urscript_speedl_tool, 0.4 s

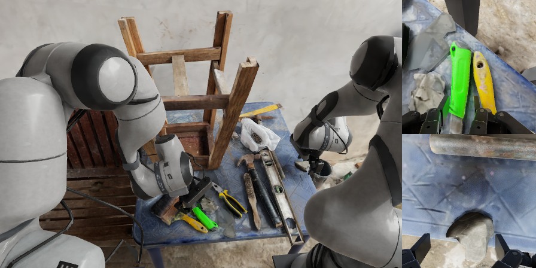R 465 905 647, -2 100 -2, -21 1 98, 88. L -27 886 428, 26 94 -23, -71 2 -71, 38. Camera 922, -1 73 68, 100 1 0

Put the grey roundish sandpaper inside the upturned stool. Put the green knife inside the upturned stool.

speedl(in_tool([-0.001, 0.001, 0.010, 0.00, 0.01, 0.00]), a=5) # right
rq_move(1) # right
speedl(in_tool([-0.001, -0.001, 0.010, 0.01, 0.00, 0.00]), a=5) # left
rq_move(146) # left
